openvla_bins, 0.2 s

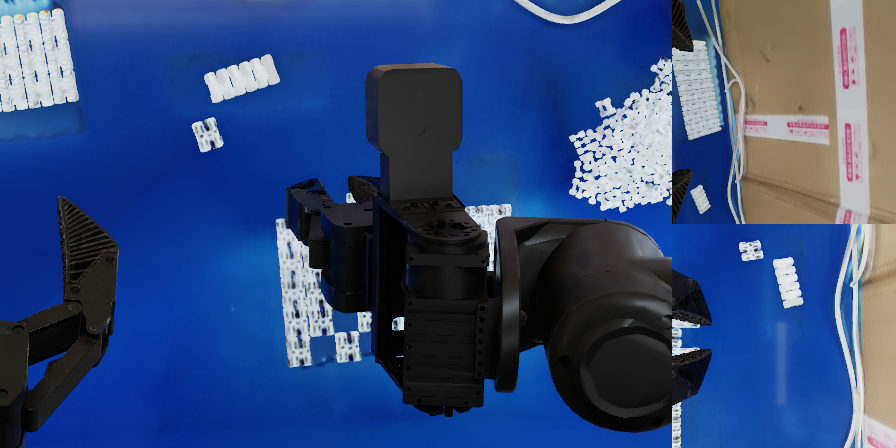R 0 -24 859, -23 -30 93, 97 -7 22, 23. L -194 -26 628, -11 -73 67, 98 5 21, 95. Camera 847, 21 -13 -97

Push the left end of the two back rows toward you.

128 131 128 128 128 128 60 128 128 128 128 128 128 255
